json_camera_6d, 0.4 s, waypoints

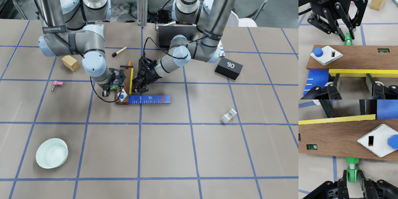R -202 -61 931, -4 21 98, -1 98 -21, 27. L -77 -70 939, -70 37 61, -1 -86 51, 56. Camera 803, 5 -51 -86
{"right": {"position": [-0.202, -0.061, 0.931], "rotation": [0.999, 0.021, 0.039, -0.013, 0.977, -0.213], "gripper": 0.027}, "left": {"position": [-0.077, -0.070, 0.939], "rotation": [-0.712, -0.352, -0.608, -0.009, -0.861, 0.509], "gripper": 0.056}}

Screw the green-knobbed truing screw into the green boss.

{"right": {"position": [-0.202, -0.067, 0.933], "rotation": [0.999, 0.018, 0.037, 0.014, 0.694, -0.720], "gripper": 0.028}, "left": {"position": [-0.077, -0.070, 0.939], "rotation": [-0.711, -0.353, -0.608, -0.008, -0.861, 0.509], "gripper": 0.056}}
